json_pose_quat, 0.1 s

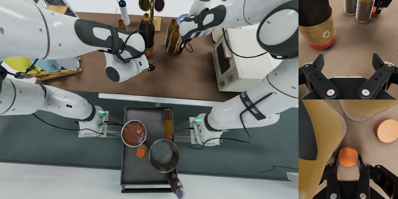R 538 -210 18, 0 7 -100, 93 -36 -3, 42. L 346 31 104, 70 -37 -61, -47 -88 0, 88. Camera -119 -9 702, 32 2 -95, 7 -100 0
{"right": {"position": [0.538, -0.210, 0.018], "rotation": [0.030, -0.824, -0.565, -0.019], "gripper": 0.042}, "left": {"position": [0.346, 0.031, 0.104], "rotation": [0.107, 0.870, -0.218, 0.429], "gripper": 0.088}}

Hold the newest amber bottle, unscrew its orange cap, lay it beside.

{"right": {"position": [0.537, -0.210, 0.019], "rotation": [0.032, -0.825, -0.564, -0.017], "gripper": 0.001}, "left": {"position": [0.347, 0.029, 0.101], "rotation": [0.108, 0.871, -0.218, 0.427]}}
